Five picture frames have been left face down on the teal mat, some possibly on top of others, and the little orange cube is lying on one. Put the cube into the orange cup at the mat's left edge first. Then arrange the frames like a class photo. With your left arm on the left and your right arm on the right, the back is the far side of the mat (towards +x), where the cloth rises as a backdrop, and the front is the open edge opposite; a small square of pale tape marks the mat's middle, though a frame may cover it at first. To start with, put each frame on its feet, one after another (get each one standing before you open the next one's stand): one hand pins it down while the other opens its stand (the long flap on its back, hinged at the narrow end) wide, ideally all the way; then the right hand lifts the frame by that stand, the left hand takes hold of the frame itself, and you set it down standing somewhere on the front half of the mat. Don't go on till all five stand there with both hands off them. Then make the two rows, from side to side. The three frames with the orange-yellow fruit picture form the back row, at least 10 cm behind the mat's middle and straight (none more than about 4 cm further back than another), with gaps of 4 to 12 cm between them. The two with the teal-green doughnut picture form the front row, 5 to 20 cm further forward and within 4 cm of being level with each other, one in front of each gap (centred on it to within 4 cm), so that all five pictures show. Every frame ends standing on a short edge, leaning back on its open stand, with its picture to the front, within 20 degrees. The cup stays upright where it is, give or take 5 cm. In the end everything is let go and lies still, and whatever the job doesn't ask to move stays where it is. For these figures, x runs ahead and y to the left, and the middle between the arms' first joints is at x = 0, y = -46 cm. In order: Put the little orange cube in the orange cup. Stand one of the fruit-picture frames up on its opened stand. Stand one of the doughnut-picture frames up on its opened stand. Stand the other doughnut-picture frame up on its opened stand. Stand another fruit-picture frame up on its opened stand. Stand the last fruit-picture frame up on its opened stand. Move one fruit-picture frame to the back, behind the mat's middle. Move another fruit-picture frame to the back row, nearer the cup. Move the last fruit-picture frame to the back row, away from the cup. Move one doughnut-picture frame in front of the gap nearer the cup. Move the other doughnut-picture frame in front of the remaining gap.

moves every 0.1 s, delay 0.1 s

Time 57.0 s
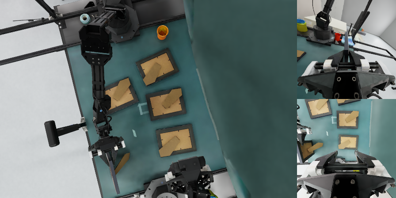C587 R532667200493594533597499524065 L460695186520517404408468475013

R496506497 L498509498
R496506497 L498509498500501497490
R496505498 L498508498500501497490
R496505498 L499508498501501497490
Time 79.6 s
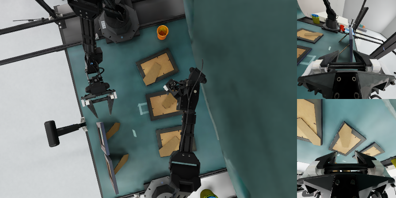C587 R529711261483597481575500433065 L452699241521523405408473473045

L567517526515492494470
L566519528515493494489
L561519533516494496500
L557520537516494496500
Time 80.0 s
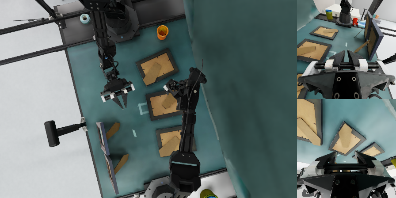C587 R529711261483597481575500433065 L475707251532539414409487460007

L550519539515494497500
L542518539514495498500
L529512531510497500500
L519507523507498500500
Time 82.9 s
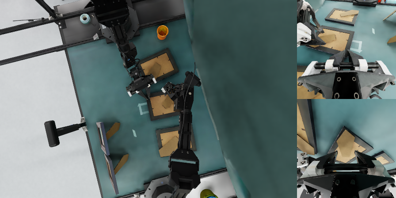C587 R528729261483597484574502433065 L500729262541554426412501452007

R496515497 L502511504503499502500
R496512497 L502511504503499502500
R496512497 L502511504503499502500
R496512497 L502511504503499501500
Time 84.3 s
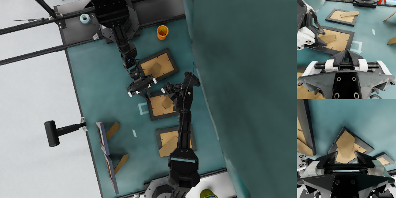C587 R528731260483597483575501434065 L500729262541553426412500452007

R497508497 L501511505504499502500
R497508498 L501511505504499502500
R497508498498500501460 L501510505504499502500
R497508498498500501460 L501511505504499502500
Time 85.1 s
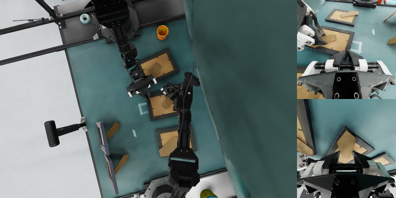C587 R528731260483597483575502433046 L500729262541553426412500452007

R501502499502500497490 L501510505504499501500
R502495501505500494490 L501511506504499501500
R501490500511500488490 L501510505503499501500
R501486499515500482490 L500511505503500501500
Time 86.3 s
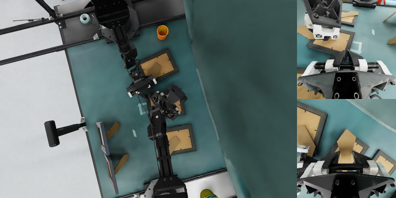C587 R526724258536589527571493430045 L500729261541553426412500452007

R497488499508498491490 L500512506504499501500
R498490499505498494490 L501511506503499501500
R498491500503498497490 L500508507503499502500
R498492500 L499505509503499501500
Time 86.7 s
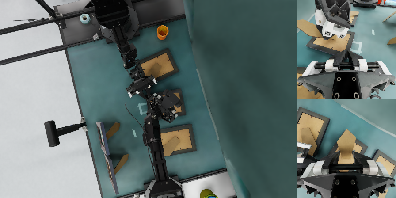C587 R526723258544583535571492430045 L500729261541553426412500452007

R499491501 L495491517504499501500
R499489501 L491477524504500501500
R502477500501502500490 L491458521503505492540
R507465499501506502490 L492446516501511484540
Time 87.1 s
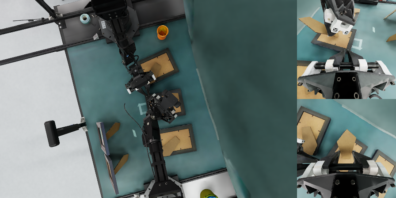C587 R525722257544583535572491431045 L499725267541557429412503452013

R516460494500517506490 L497448507502515475532
R523461492499527510490 L503453501503517470513
R526465486496533515490 L505458498505517467500
R524465482494536518490 L507458497505516465500
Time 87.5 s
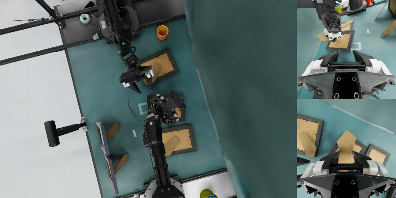C587 R528714252542588521558492419045 L497708269542547423410533471051

R514462481493534521490 L508458499505514465500
R506459481492533523490 L508458500504513465500
R499455483493529524490 L507465500503509472500
R495453485493525525490 L506474501502506479500
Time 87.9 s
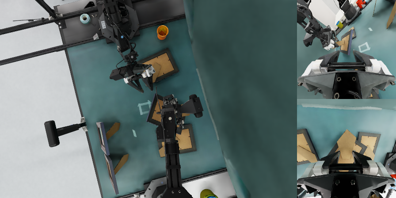C587 R531705244522597494525489404045 L499695269544535417429570491051

R496459490496518520490 L505484501501503488500
R497466494498513514490 L504490501500501493500
R500476499501507507490 L503494501499500497500
R502483502503504503490 L502496500
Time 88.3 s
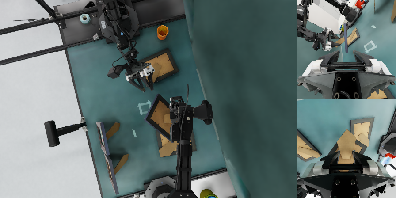C587 R528696239498599483509483402045 L499690269545530416440580496051

R504487504503503500490 L503497500
R505488504503503500490 L503497500
R505489504503503500490 L503497500
R505489504503502499490 L502498500
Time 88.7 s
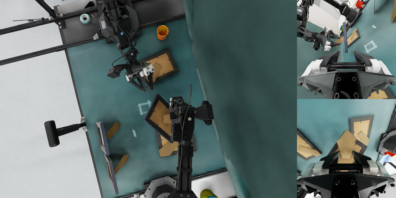C587 R528695239496598483508483402045 L500689269545529415441580496051

R505491502503502499490 L502498500
R503494501
R502497501
R501499501
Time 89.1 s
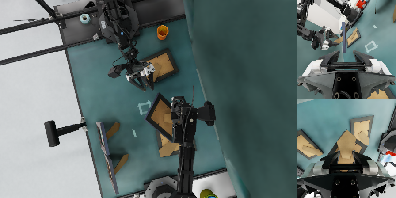C587 R529692239496599486507486401045 L500689269545529416440580495051

hold
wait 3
L504500495
L509499489501501502500
L519500478501501503500
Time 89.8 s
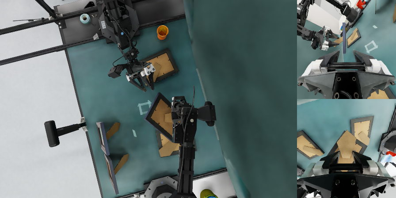C587 R529692240497599486506486401045 L501689269545529415440580495051

L525503469501501504500
L525506465
L521509465
L513507474
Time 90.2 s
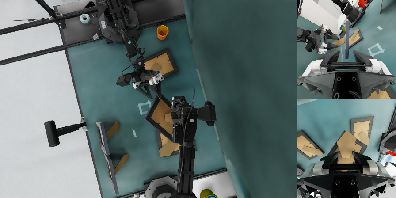C587 R529692240497599486506486401045 L508690259543531416437577496051

L508503483
L504500491
L503499495
L502497497
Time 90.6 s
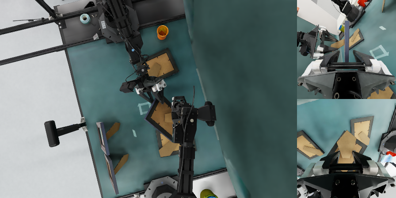C587 R529692240497599486506486401045 L511693254543532416437577497051

L502498498
L502498498500500500460
L502498498500500500460
L501498498500500500462
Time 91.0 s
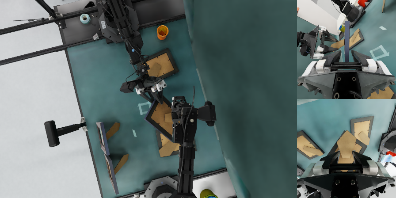C587 R529692240497599486506486401045 L511692254543532415437577497029

L500499499500500500481
L500499499500500500487
L500499499499500500487
L500499499500500500487
L500498499
hold
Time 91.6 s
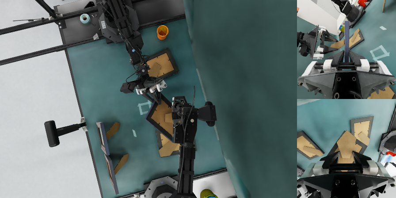C587 R529692240497599486506486401045 L511692254543532416437577497013

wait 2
L500498499
hold
R499500500500500500521
R499499500500500500521
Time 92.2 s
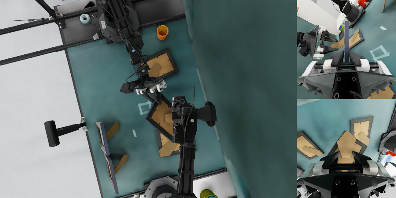C587 R529692239497599486506486401046 L511692254543532416436577497013

R499496501500500500518
R501492501
R502475505500499501500
R502461509501497501500
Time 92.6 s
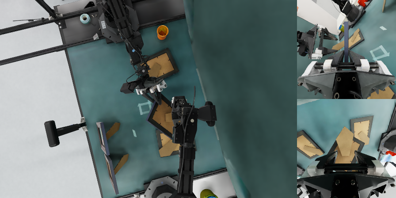C587 R529690240496599486506487401065 L511692254543533416436577497013

R500472515503486505460 L498499500500500502490
R498490520505475509460 L496498500500500504490
R497509525507468511460 L490496503501499512490
R498519526509467511476 L484493504502498519490
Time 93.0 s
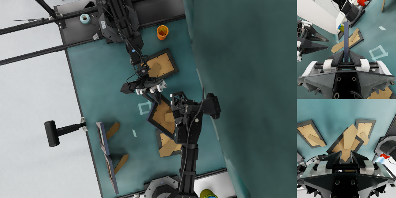C587 R527680245492599491529494404027 L511693254542535416433574498013

R499524527512467511488 L475488507503497524490
R499525527513466511500 L469487510504497528490
R499525527514466510500 L465485514505496530490
R499526526514467508500 L463485517506496529490
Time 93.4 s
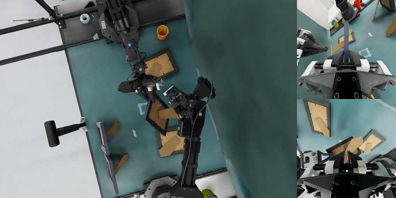C587 R525686254481598501567514427007 L503691257533551420414551497013

R500525527516468507500 L460484521508496529490
R500525527518468507500 L458483523509496528490
R501524527519468505500 L455483527510497528490
R503524527520469504500 L452483528511497528490
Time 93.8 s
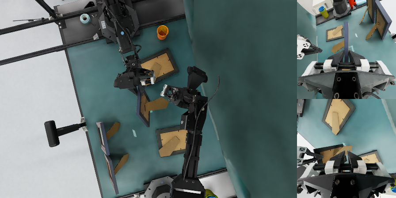C587 R524692264471595512589532468007 L490686264516567428402518494013

R504525526521470502500 L449483529513496527490
R505526526522470501500 L445484529514497527490
R507525526523472499500 L442487523516497525490
R508524526524472498500 L440491517517497523490
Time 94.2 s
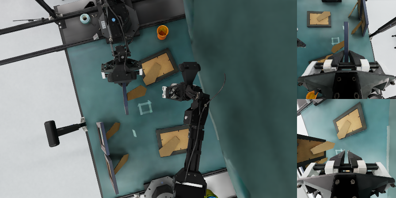C587 R524697274463589525593534516007 L472681274496579439402485487013

R510524526524474495500 L443501498515498517490
R512524525525475494500 L447510482512499511490
R515525524525476491500 L452520471509499506490
R517525524526477490500 L455524468507499503490
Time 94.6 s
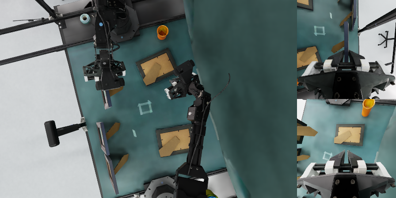C587 R526703283458582539581514557007 L453681272481586452408468479013

R520525523525479487500 L464524474504500502490
R522525522525480486500 L473524482503501501490
R523524520522483485500 L485523490
R523524517520486485500 L492523494
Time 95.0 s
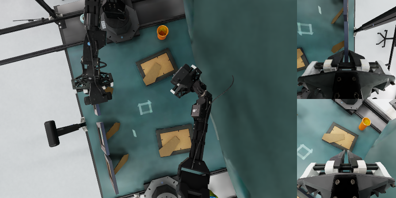C587 R532709292459574554559477577007 L441689264479587456409466477013

R520521511515491488500 L497521498
R517519507510494491500 L498522503
R510514502504498496500 L499517505
R506511500 L499513505
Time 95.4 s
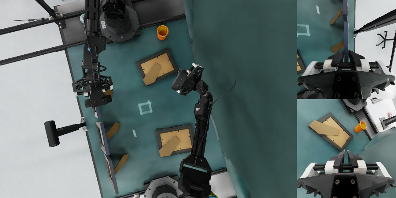C587 R538713297464569562543453577007 L440693262479586454409466477013

R504509498 L499510505
R503509497 L499509505
R503509497 L499509505
R503508498 L498509506
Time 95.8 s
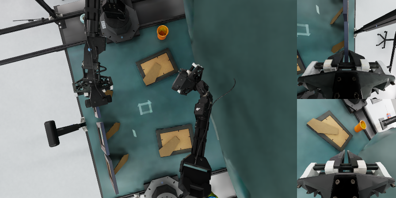C587 R538713297464569563542452577007 L440693262479586454409466477013

R503506498 L499509506503501499490
R503505498 L499507504
R502502499 L500505503
L501504502
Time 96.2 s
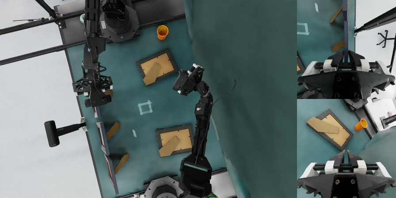C587 R539715296464569563543453577007 L440695263479587455409466477013

L501504502
L501504502
L501503502
L501503502
L501503502
L501502501
L501502501
L501503502
L501503502
L501503502501500500540
L501501501500500500540
L501495501499500500531
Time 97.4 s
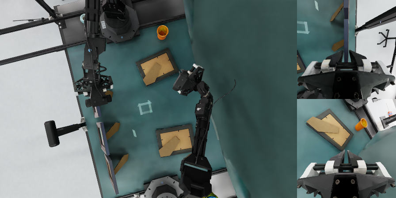C587 R539715296464569563543453577007 L440696264479588457409467476030

L501489500498500500511
L505475507
L509460512
L527457514499505494514
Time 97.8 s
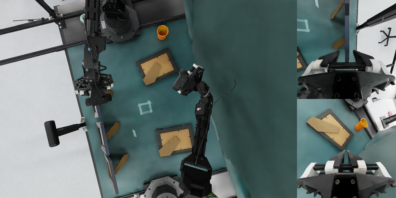C587 R539715296464569563543453577007 L440695267480589460408468477051

L544461512502509487514
L562478510507515481508
L572492508510518478500
L574505510514519480500
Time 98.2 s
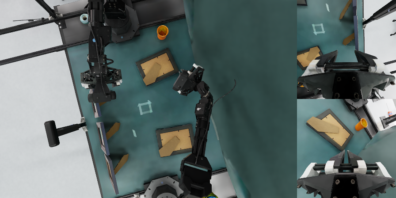C587 R539715296464569563543453577007 L456687273490595470401486490064

L573513512516519482500
L569520516517519486500
L566524520518518489500
L561530525518517492500
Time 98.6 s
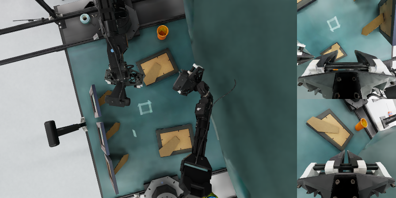C587 R539715296464569563543453577007 L480695279504600493402506517064

L557533528519517494500
L550534532518516497500
L543534535518515500500
L531524528513511501500
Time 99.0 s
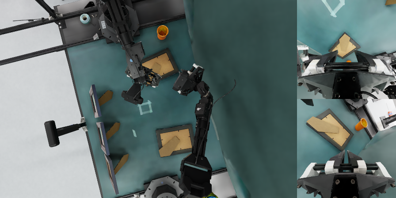C587 R539715296464569563543453577007 L499707289511598515409504541064

L521516520509507501500
L511506509503503500500
L504501504
L502498501
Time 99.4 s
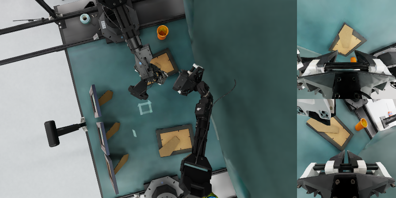C587 R539715296464569563543453577007 L505713296512596525413498549064

L502497500
L502497500
L502497500
L502498500
L501497499
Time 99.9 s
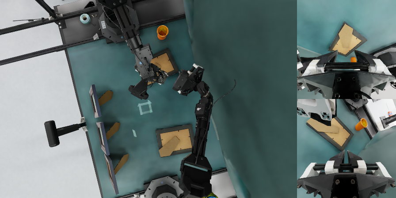C587 R539715296464569563543453577007 L506714296512596525413498549064

L500497499
L499498500
L500498499
hold
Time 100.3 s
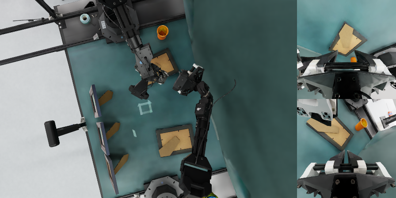C587 R539715296464569563543453577007 L506713296512596524413498549064

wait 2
R497507499 L501507500
R495514499 L502514501499499500500
R491525506 L504528504
R488534513 L505539508500499500500
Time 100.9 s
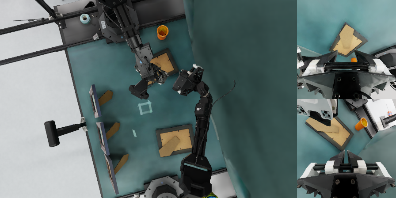C587 R539717297464569563544453576007 L506715296512597522413500549064

R488531516 L505539508
R489521516 L503534507
R492515512 L502527505
R495511509 L500524504
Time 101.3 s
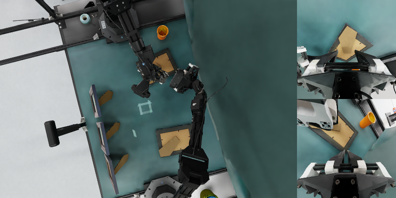C587 R537728300464570562544454577007 L508726297512597521413501549064

R496509506 L500519504
R495510503 L499515504
R495513501 L500513503
R494515499 L499513504
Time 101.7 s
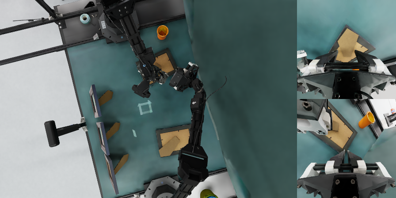C587 R537729302464568564545453576006 L508730297513597521413501549064

R494517498 L499512503
R494519497 L499512504
R494519496497498500500 L499512504
R495519495497498500500 L499511504
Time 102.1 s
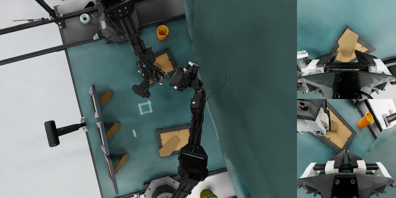C587 R537729303464567565545451575006 L508730297513597521413501549065

R494519495497498499500 L499511503
R495518495497498499500 L499511503
R494520494496498499500 L499511504
R494520494496498499500 L499512504
R494518495497498499500 L499512504
R494518495497498500500 L499511503
R494519494496498500500 L499511503
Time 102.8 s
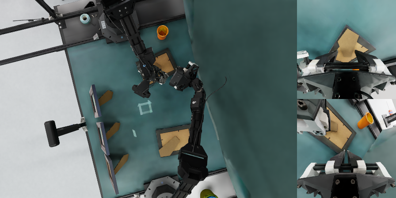C587 R537729304464567565545451575006 L508730297513597521413501549065

R495519494496498499500 L499511504
R495519494496498499500 L499511503
R495519494496498499500 L499511504
R495519494497499500500 L499511504
